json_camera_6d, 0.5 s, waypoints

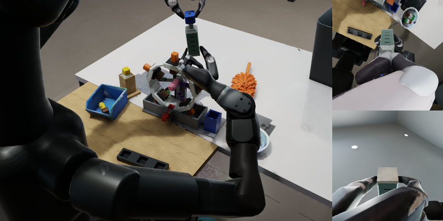R 77 -170 919, -2 -90 44, -99 9 14, 32, tips -14 87 168, -12 133 175, -20 98 121, -39 101 117, -57 106 111. L 59 -236 825, 13 93 34, 99 -9 -14, 24, tips 8 101 163, 7 147 175, 24 114 117, 31 107 108, 55 106 110. Camera 834, -2 -76 -65
{"right": {"position": [0.077, -0.170, 0.919], "rotation": [0.167, 0.427, 0.889, -0.986, 0.090, 0.142], "gripper": 0.032, "thumb": [-0.014, 0.087, 0.168], "index": [-0.012, 0.133, 0.175], "middle": [-0.020, 0.098, 0.121], "ring": [-0.039, 0.101, 0.117], "little": [-0.057, 0.106, 0.111]}, "left": {"position": [0.059, -0.236, 0.825], "rotation": [0.099, -0.356, 0.929, 0.987, -0.086, -0.138], "gripper": 0.024, "thumb": [0.008, 0.101, 0.163], "index": [0.007, 0.147, 0.175], "middle": [0.024, 0.114, 0.117], "ring": [0.031, 0.107, 0.108], "little": [0.055, 0.106, 0.110]}}

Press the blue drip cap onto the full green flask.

{"right": {"position": [0.077, -0.169, 0.920], "rotation": [0.165, 0.428, 0.889, -0.986, 0.088, 0.140], "gripper": 0.000, "thumb": [-0.014, 0.087, 0.168], "index": [-0.012, 0.133, 0.175], "middle": [-0.020, 0.099, 0.121], "ring": [-0.039, 0.101, 0.117], "little": [-0.057, 0.106, 0.111]}, "left": {"position": [0.060, -0.240, 0.840], "rotation": [0.090, -0.353, 0.931, 0.988, -0.084, -0.127], "gripper": 0.000, "thumb": [0.008, 0.100, 0.163], "index": [0.007, 0.147, 0.175], "middle": [0.024, 0.114, 0.117], "ring": [0.031, 0.107, 0.108], "little": [0.055, 0.106, 0.110]}}
